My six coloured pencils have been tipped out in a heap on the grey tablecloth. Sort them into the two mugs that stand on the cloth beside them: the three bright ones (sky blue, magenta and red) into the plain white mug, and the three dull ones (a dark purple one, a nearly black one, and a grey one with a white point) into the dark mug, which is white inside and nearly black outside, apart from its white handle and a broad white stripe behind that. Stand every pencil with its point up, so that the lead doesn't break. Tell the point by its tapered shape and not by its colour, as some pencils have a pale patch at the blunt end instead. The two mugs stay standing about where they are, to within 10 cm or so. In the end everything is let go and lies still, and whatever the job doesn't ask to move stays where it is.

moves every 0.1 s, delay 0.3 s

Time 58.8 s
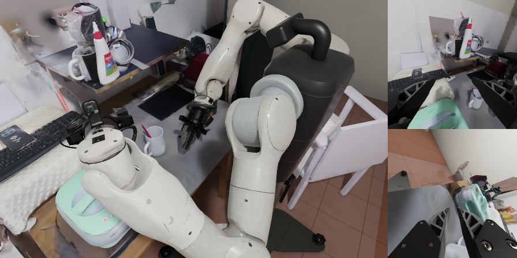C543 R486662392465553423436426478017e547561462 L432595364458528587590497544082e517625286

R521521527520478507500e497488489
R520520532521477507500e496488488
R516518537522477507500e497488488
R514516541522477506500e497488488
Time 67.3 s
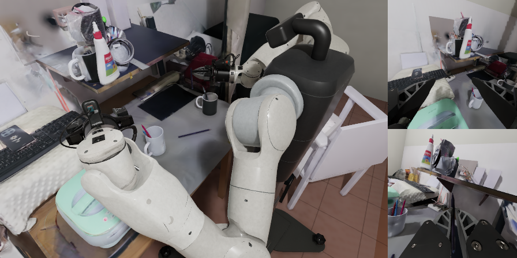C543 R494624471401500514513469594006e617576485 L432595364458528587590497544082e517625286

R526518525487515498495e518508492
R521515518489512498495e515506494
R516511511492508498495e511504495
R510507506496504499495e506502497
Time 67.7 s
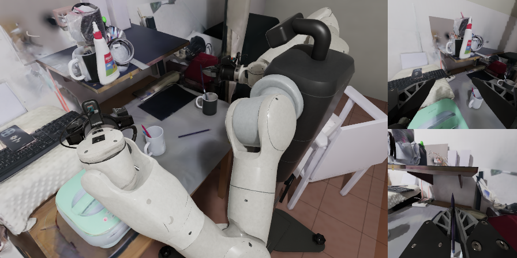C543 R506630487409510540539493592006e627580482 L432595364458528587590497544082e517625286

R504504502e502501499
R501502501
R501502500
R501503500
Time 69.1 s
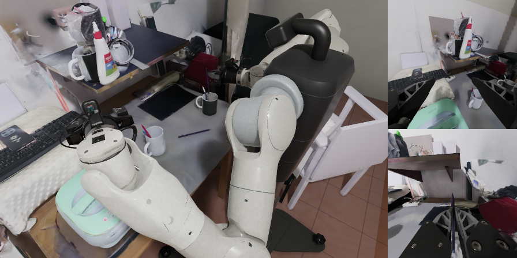C543 R512639492414514549550501587006e625582482 L432595364458528587590497544082e517625286

R507532493499497498495e471505504
R504514498e488502501
R501504499
hold
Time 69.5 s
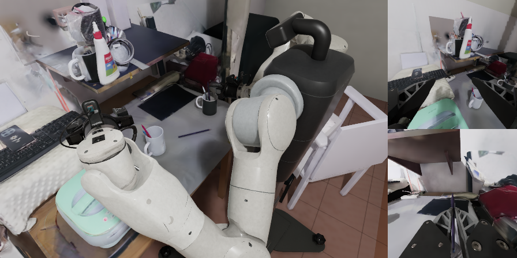C543 R515657489414515548549501587006e608584487 L432595364458528587590497544082e517625286

hold
hold
hold
R500500500499500500514
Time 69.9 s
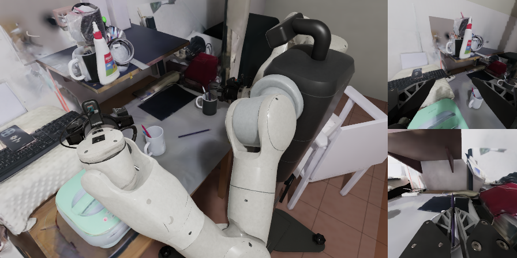C543 R515659489413515548548501587006e605584487 L432595364458528587590497544082e517625286

R500500500500500500512
R500499500500500500509e510504499
Re510504499
hold
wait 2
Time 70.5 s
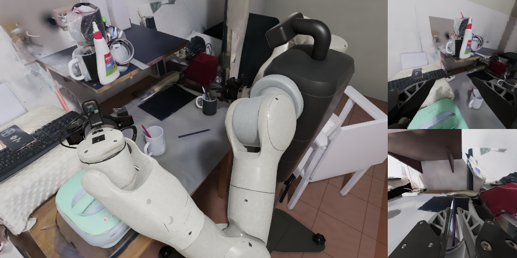C543 R515659489414516548548501587017e606584487 L432595364458528587590497544082e517625286

hold
R497500498501499499500e500500500
R489502491502495496500e495497501
R479504483502490492500e488493501
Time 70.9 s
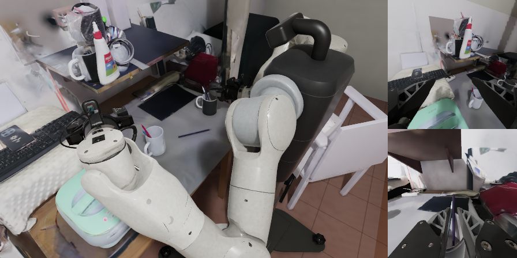C543 R515659489414516548549501587017e606584487 L432595364458528587590497544082e517625286

R471505475503486489500e482487501
R469508468504483485500e477484501
R471513462504480482500e474480500
R477515460503478480500e473476498
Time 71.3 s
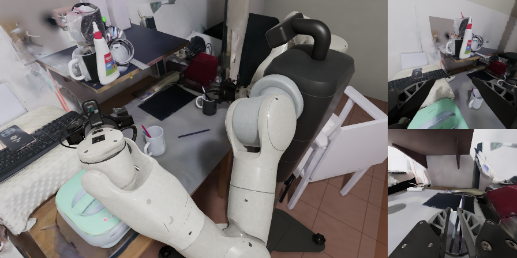C543 R510662484411523540540495592017e603583487 L432595364458528587590497544082e517625286

R487518458501478477500e473473495
R498518459500480475500e474471493
R508516462499482475500e475471491
R516513466497484476500e478472490
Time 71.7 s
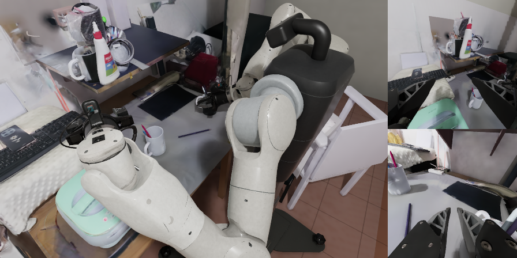C543 R500670465415552511504485599017e592573486 L432595364458528587590497544082e517625286

R520509472497487478500e482475489
R521505479497490481500e486479490
R518502484498493485500e490484492
R511500492499496491500e494490495
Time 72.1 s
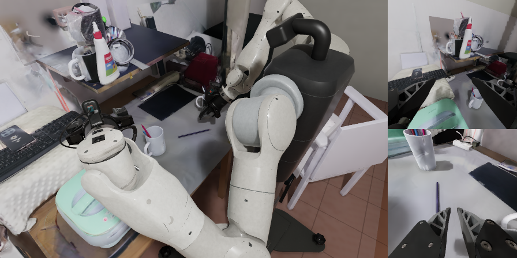C543 R505677452436577492479492597017e583564484 L432595364458528587590497544082e517625286

R503498496499499497500e498496498
hold
hold
hold
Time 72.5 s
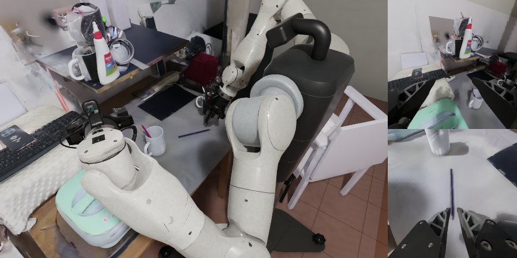C543 R511678446452587485470500595017e579558481 L432595364458528587590497544082e517625286

hold
R497511500e489505498
R493532498e467516493
R495539497500499499500e463521491
R500524498e480513495
R501507500
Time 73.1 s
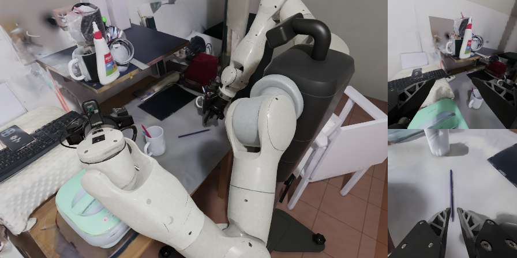C543 R509683445451586485470500595017e575559480 L432595364458528587590497544082e517625286

hold
R501501499
R501501499
R501502499
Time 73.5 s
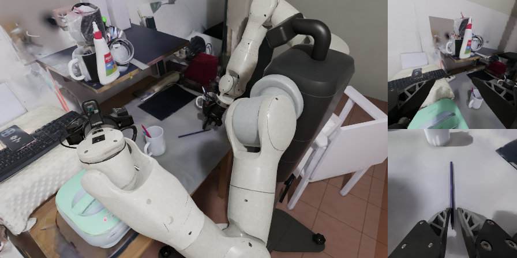C543 R509688445453587485469500595017e568563478 L432595364458528587590497544082e517625286

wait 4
R500500500500500500483
R500499500500500500483
R500499500500500500495
R500500500500500500495
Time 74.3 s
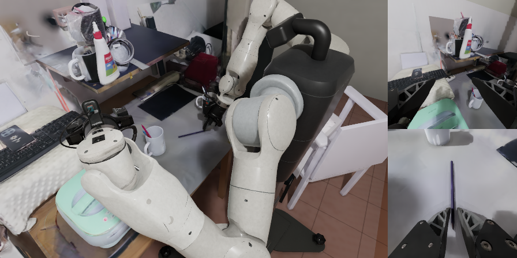C543 R509689445453587485469500595011e568563478 L432595364458528587590497544082e517625286

R500500500500500500495
hold
R498492501501498501495e503494500
R494475503504492502495e510480498
R490454506508486503495e519465495
R487439508512483504495e527456492
R489436509514483504495e530456489
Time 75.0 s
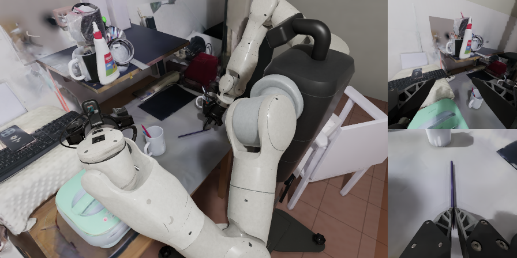C543 R509685445453587484464498593006e571559477 L432595364458528587590497544082e517625286

R493444508513486503495e528463488
R496462506510491503495e520476491
R498483503504496502495e510490496
R500496500
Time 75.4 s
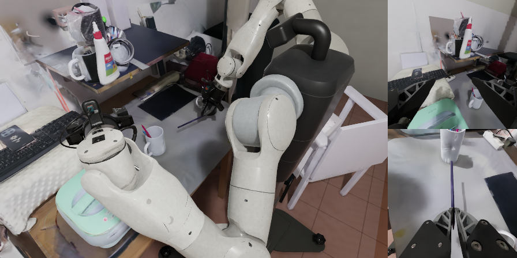C543 R506665448454588488446483582006e578546475 L432595364458528587590497544082e517625286

hold
hold
hold
hold
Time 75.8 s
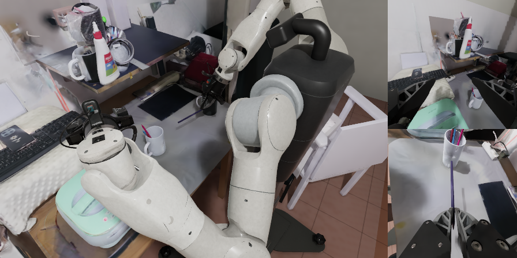C543 R506658449453588490441478578006e583541473 L432595364458528587590497544082e517625286

R499499502502499500495e499498499
R498497504505495500495e497495496
R498496507508490500495e495490491
R498495511512486500495e492486487
R498493516516483499495e491483483
R499491520519479497495e490481478
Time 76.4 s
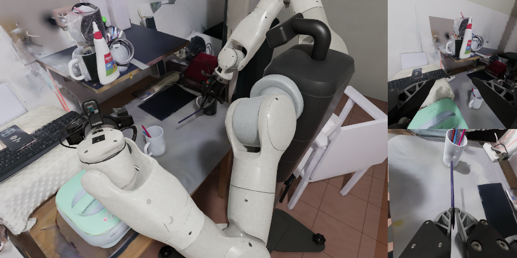C543 R505658450454588492436473572006e581539471 L432595364458528587590497544082e517625286

R500489526522477496495e489479475
R501486532524477495495e489478471
R502482537526477493495e490478468
R502478542528478491495e491480467
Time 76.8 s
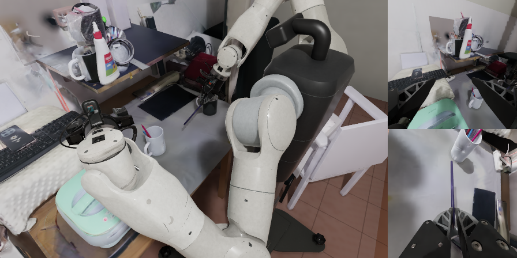C543 R505655457458591501419462545006e578533464 L432595364458528587590497544082e517625286

R502473545529479490495e492482466
R502469546529481489495e493483465
R502465545528484489495e495486466
R502463542526486490495e496488469
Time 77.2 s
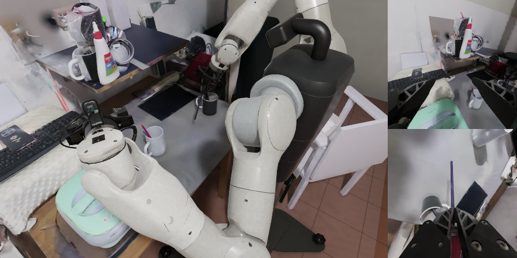C543 R506648472465591523407464499006e574525452 L432595364458528587590497544082e517625286

R501463537523488491495e498491472
R501467530519491492495e498493477
R500474522514494494495e498496483
R500484513508497497495e499498490
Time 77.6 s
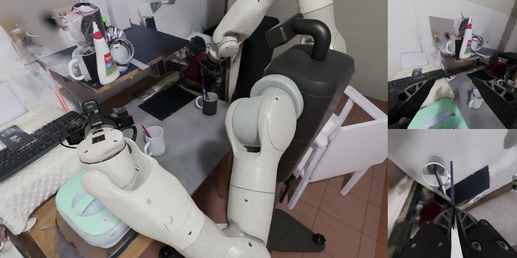C543 R507634489470582549407486466006e571520439 L432595364458528587590497544082e517625286

R500493506503499499495e500499496
R501498502
hold
hold
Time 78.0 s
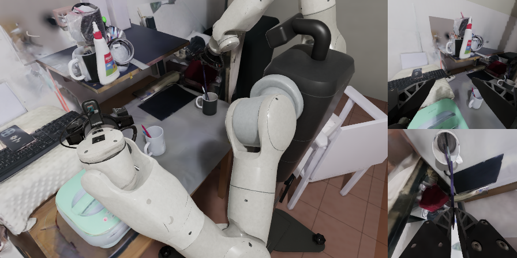C543 R507625497471575560409499458006e571518433 L432595364458528587590497544082e517625286

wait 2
R500510497e491504499
R501535491499501500495e472513498
R505563483e453526498
R512574479e446536497
R516567479500499498495e452537495
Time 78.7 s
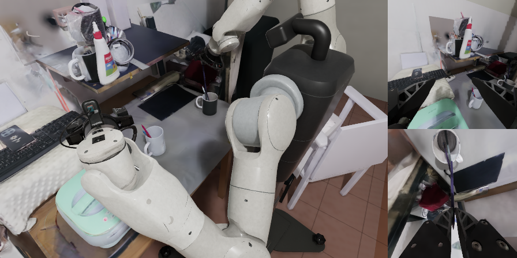C543 R507627497471574561409499458006e568519432 L432595364458528587590497544082e517625286

R514545485e468528495
R509520492e487513498
R503505499
hold
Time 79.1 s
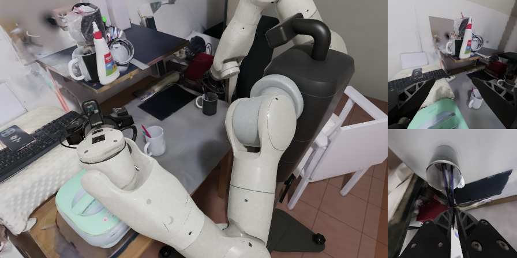C543 R510652490471574560409498458006e550531430 L432595364458528587590497544082e517625286

hold
hold
hold
R500500499501500500514
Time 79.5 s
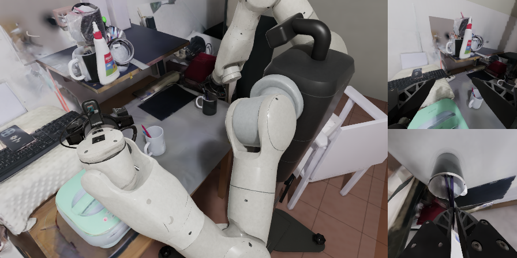C543 R512655489472575560409499458006e548533430 L432595364458528587590497544082e517625286

R500500500501500500514
R500501499500500499510e504499511
Re505498511
R499500499
hold
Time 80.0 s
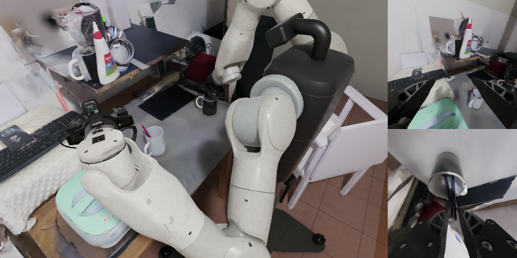C543 R512655489472574561409500458018e547533430 L432595364458528587590497544082e517625286

hold
R498487503e512490504
R495457508499501500500e536470505
R493431510e557457501
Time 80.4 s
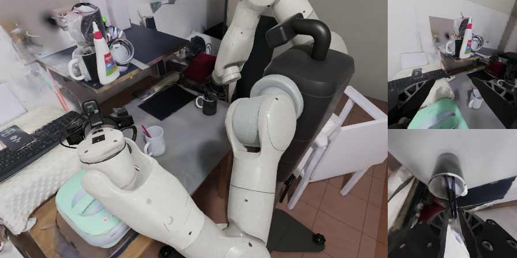C543 R512655489472574561409500458018e551531432 L432595364458528587590497544082e517625286

R493435509501499503500e552465498
R496467503e526484498
R500491501
hold
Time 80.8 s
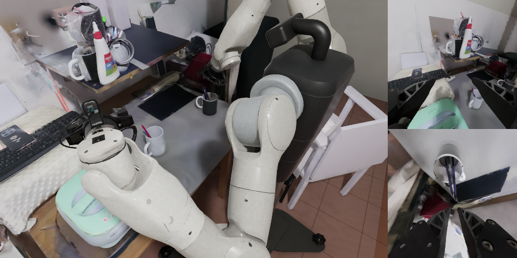C543 R511638491473575560409500459018e561523433 L432595364458528587590497544082e517625286

hold
hold
hold
hold
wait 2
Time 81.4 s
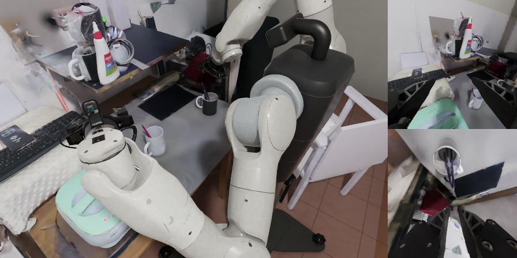C543 R510633492471574560409499458018e567520432 L432595364458528587590497544082e517625286

hold
hold
hold
hold
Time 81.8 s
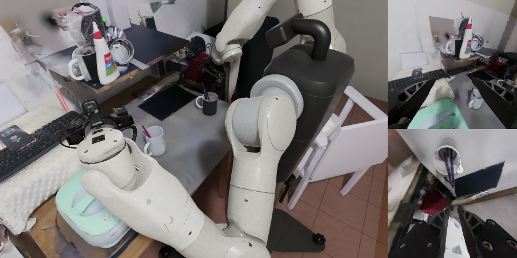C543 R510633492471574560409499458018e567519433 L432595364458528587590497544082e517625286

hold
hold
hold
hold
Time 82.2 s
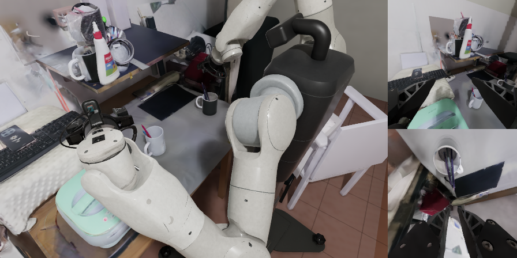C543 R510633492471574560409499458018e567519433 L432595364458528587590497544082e517625286

done
